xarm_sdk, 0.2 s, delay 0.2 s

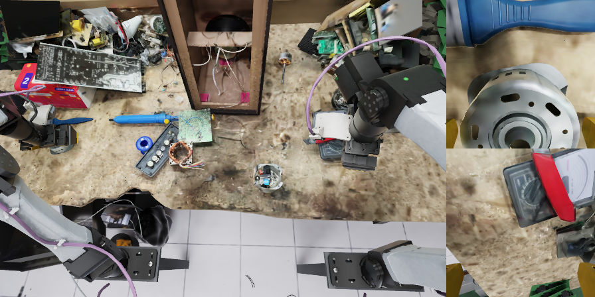R 266 -260 171, 18 -21 -96, 96 -17 21, 86. L 339 570 19, 22 3 -98, 14 -99 0, 91. Camera 0 -6 726, 41 7 -91, 3 -100 -7
right.set_servo_cartesian([266.2, -260.3, 170.7, 167.5, 9.9, 78.0])
right.set_gripper_position(784)
left.set_servo_cartesian([339.2, 570.3, 19.2, 179.9, -12.6, 8.1])
left.set_gripper_position(832)

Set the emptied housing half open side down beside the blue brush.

right.set_servo_cartesian([266.1, -260.4, 170.7, 167.5, 9.9, 77.9])
right.set_gripper_position(780)
left.set_servo_cartesian([305.2, 561.2, 132.3, 180.4, -19.9, 7.6])
left.set_gripper_position(840)
